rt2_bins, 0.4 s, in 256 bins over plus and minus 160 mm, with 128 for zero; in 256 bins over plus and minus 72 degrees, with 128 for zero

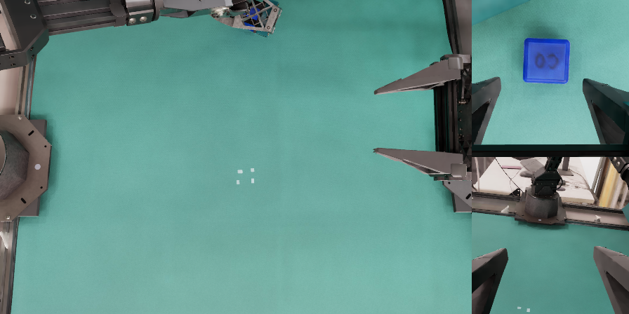R -1 -178 284, 1 100 -3, 99 -1 15, 62. L 286 -4 71, 43 -21 -88, -42 -91 1, 63. Camera -155 5 778, 22 1 -98, -1 -100 -2

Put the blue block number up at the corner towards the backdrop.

0 128 128 128 128 128 128 2 139 121 103 128 128 126 0
